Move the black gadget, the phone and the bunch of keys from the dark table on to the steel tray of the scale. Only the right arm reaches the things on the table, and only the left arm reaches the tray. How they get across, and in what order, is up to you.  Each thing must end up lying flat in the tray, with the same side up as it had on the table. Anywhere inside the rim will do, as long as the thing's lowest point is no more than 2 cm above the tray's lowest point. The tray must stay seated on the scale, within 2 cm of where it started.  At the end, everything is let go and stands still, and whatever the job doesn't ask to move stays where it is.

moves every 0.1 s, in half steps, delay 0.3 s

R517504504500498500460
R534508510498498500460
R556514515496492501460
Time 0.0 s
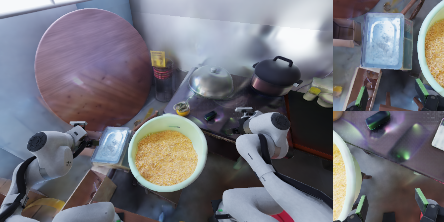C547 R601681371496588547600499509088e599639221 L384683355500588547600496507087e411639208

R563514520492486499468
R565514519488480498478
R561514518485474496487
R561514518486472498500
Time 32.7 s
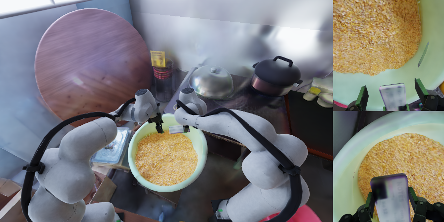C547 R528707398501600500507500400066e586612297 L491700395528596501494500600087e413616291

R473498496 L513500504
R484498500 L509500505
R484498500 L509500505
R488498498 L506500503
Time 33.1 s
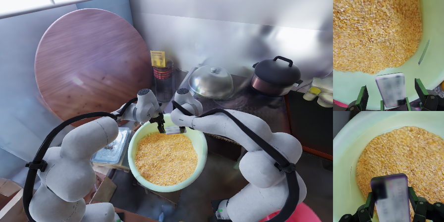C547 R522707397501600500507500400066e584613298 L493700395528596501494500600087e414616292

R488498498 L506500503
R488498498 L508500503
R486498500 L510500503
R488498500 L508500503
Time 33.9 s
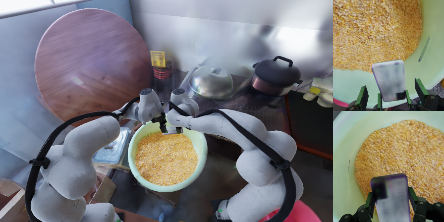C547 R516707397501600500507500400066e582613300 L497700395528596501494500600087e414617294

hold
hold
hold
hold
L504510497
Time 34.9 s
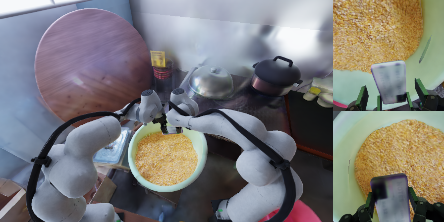C547 R516707397501600500507500400066e582613300 L498702395528596502493500600087e414617295

L504512501
L500506502
L498502502500500500460
L500500500500500500460
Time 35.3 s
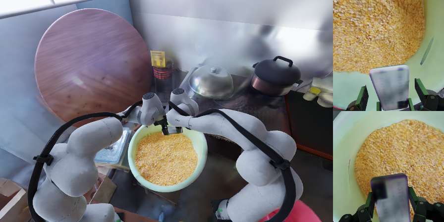C547 R516707397501600500507500400066e582613300 L499706395528596503492500600087e415618296

L500500500500500500460
L500500500500500500460
L500500500500500500460
L500500500500500500460
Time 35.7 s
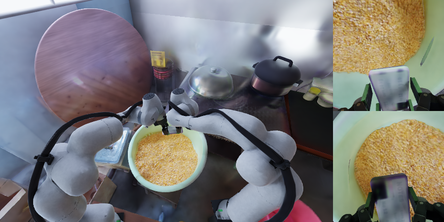C547 R516707397501600500507500400066e582613300 L499707395528596503492500600070e415618296

R500498500500502500522 L500500500500500500460
R500498500500502500522
R510496501500502500522 L480500501
R522496501500498500514 L464500501
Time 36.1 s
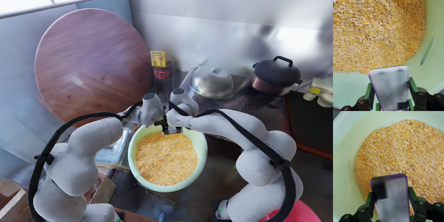C547 R516707397501600500507500400066e582613300 L499707395528596503492500600066e415618296

R539494507500498500505 L442500502
R546494510 L436500501
R549496516 L432504505
R545496518 L433506509502502498490
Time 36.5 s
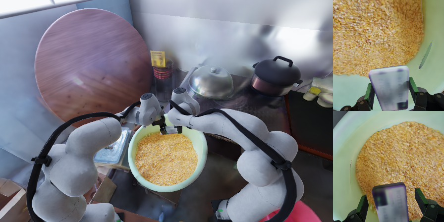C547 R519705398501600500506500400088e583613300 L494708396527596503492499600066e414617295

R545496518 L437506509
R543496520500496502481 L437508511502504498490
R543498522500494502481 L437508513
R541500523500494502484 L437510513
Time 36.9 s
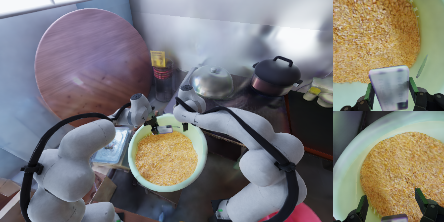C547 R529704401501600500507500400087e585613299 L479709397528596503492499600066e412615291

R540500525500492502494 L437508513500504498490
R538500527500490502500 L437508513
R540502531500490502500 L439510512502504498490
R539504531498490502500 L439512514502506498490
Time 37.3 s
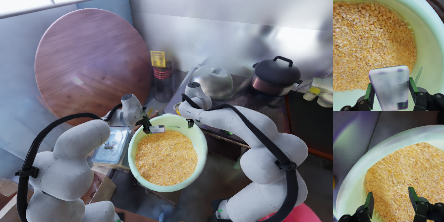C547 R538703406499600500511500401068e587613299 L466712401528596503494499600066e410615290

R539502531498490502500 L439514514
R538500529498492500500 L438512516502504498490
R538502529500492500500 L440514516
R538504529500490502500 L442514516500504498490
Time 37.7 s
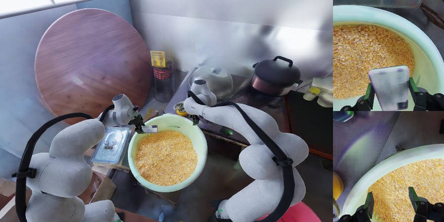C547 R546703412498600500518500402068e588613301 L452714404528596503497498600066e408615290

R538506529498490502500 L442514516500506498490
R539504531498490502500 L438514518
R537504531498490502500 L438514518502504498490
R538504529500490502500 L440516516
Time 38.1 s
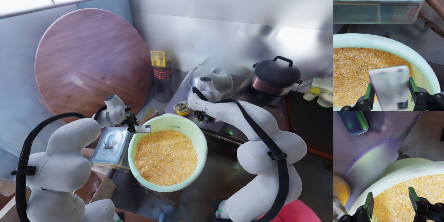C547 R555703418497600500525500403068e588614305 L439718407529596502500498600066e405616293

R540506529498490502500 L440516516500504498490
R538506529498490502500 L440516518502506498490
R537508531498492502500 L440516518
R539508531500492502500 L440520516500504498490
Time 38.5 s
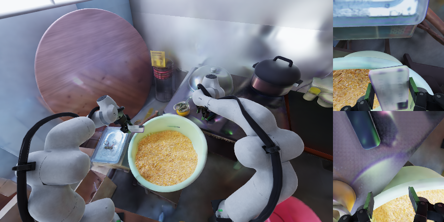C547 R563704425496600499532500405068e588615309 L425722411530595502502497600066e402617297

R538508529498490500500 L442520516
R538508529498490500500 L442520518500504498490
R538510529498490502500 L440520518502506500490
R538512529500490502500 L440520516
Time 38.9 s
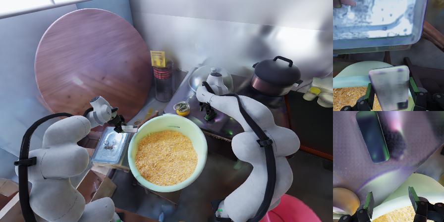C547 R571705431495600498538500408068e588617314 L412726414531595501505497600066e397619302

R540512527498490502500 L442520516502504498490
R538514529498492502500 L442524516
R538516529498492502500 L442526518500504498490
R538516527498492502500 L444526518500506498490
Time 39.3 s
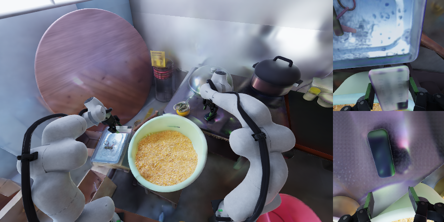C547 R580707437494600497545500411068e589620320 L399732418531595501508496600066e393623307

R533516524 L446526515
R531518522500496500500 L445530513
R529518518 L449530513502502500490
R516512512 L471516512
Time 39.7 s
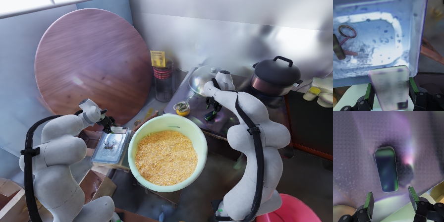C547 R588709442493600496550500413068e590623326 L386738421532595500511496599066e387627313

R512510511 L479512509
R511510509 L479512507
R513512510 L475518507
R511512509 L481516507
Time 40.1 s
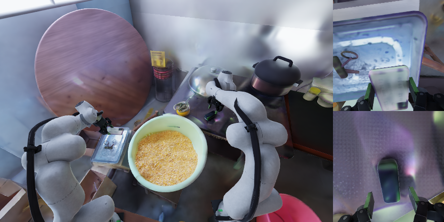C547 R592712445493600496552500414068e591626330 L378744423532595501512495599066e383631317

R509510507 L489510506
R509510507 L490508503
R507508505 L490506503
R505508505 L492506503
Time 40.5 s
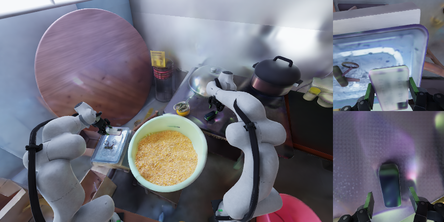C547 R595714447493600496552500414068e591627331 L373747424532595501512495599066e381634319

R507510505 L492506503
R509512507 L492510503
R507510505 L493508505
R503506504 L497502504
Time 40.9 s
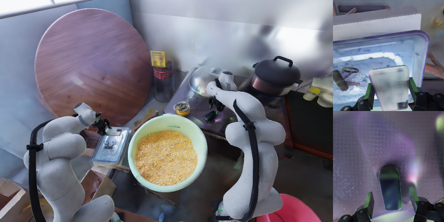C547 R596715448493600496552500414068e591628332 L372749424532595501512495599066e380635320

hold
hold
hold
hold
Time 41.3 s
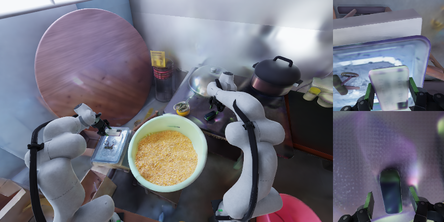C547 R597716448493600496552500414068e592628333 L371751425532595501512495599066e380636321

hold
hold
hold
hold
hold
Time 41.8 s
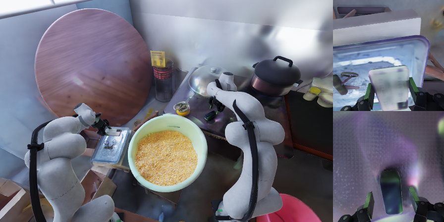C547 R597716448493600496552500414068e592628333 L371751425532595501512495599066e380636321

R500512500 L500512500
R498526500 L498524500
R498534500 L499534504
R500530500498500500500 L499532504
R500520500 L501524504
R500518500 L501520504
R500510500 L501514504
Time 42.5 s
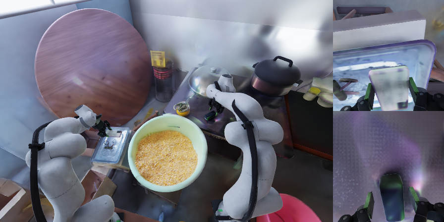C547 R596722448493600495551500414068e591629334 L370755425533595501512495599066e379637322

R500506500 L499508504
R500500500500500502460 L498502502500502500514
R500500500500500502460 L498502502500502500513
R500500500500500500460 L498502502500500500513
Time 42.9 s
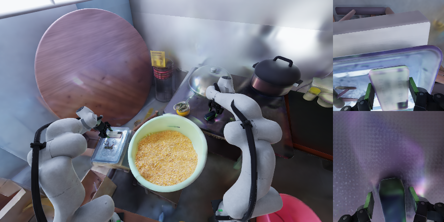C547 R597725448493600495551499414068e591630335 L371759425533595501512495599066e378639323

R500500498500500500460 L498502502500500500508
R498482498500500500460 L502486500
R498464498500502500460 L504468499
R480438487500502500460 L519434493
